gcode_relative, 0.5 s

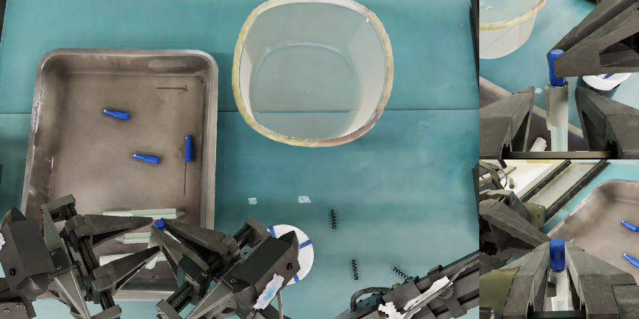R -78 85 206, 64 75 -17, 67 -65 -36, 10. L -84 104 183, 41 -85 -33, -88 -47 10, 31. Camera -157 -4 812, 26 0 -97, 1 -100 0

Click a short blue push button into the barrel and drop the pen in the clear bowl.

T1 G91 G1 X1.9 Y-0.9 Z-1.1 A-0.2 B-0.1 C-0.1 S0.0
T2 G91 G1 X-14.4 Y29.7 Z11.9 A0.3 B0.1 C0.0 S30.8
